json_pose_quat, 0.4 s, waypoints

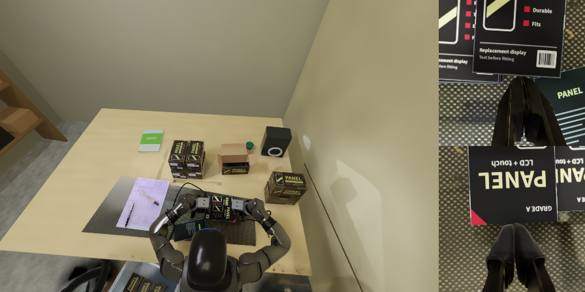R 267 -126 54, 2 51 -86, 99 -10 -4, 0. L 277 60 51, -4 -50 -86, -100 2 4, 0. Camera -72 -17 1042, 64 0 -77, 2 -100 2
{"right": {"position": [0.267, -0.126, 0.054], "rotation": [0.191, -0.720, -0.642, -0.182], "gripper": 0.000}, "left": {"position": [0.277, 0.060, 0.051], "rotation": [0.199, 0.678, -0.687, 0.170], "gripper": 0.000}}

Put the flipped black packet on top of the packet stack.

{"right": {"position": [0.277, -0.111, 0.058], "rotation": [0.193, -0.701, -0.659, -0.194]}, "left": {"position": [0.285, 0.056, 0.059], "rotation": [0.203, 0.665, -0.695, 0.183]}}
